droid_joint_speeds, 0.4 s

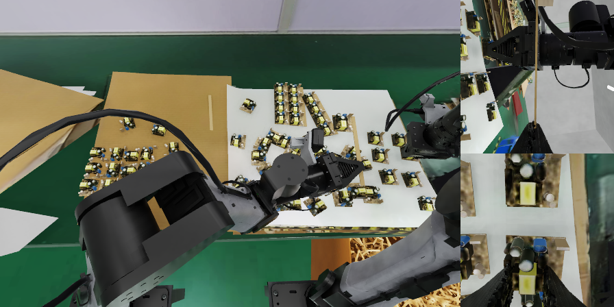R joints -41 111 91 -59 1 -27, 305 -480 42, 11 -13 -99, -25 -96 10, 23. L joints -59 120 56 67 16 -81, 240 -288 111, 25 -97 4, -16 0 99, 2. Camera 45 -18 523, 49 -2 -87, -3 -100 1

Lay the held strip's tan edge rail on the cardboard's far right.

[0.00, 0.01, -0.06, 0.08, 0.00, 0.00, 1.00, 0.00, 0.00, 0.00, 0.00, 0.00, 0.00, 1.00]
